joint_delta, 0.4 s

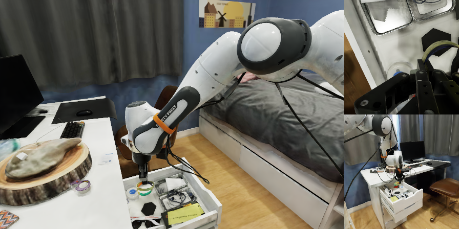R joints 8 55 22 -89 -29 139 -25, 603 320 -34, 0 -1 -100, -94 34 0, 5. Camera 1 466 531, 83 -38 -40, -43 -90 -2

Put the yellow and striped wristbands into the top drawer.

R524575474551491532503495
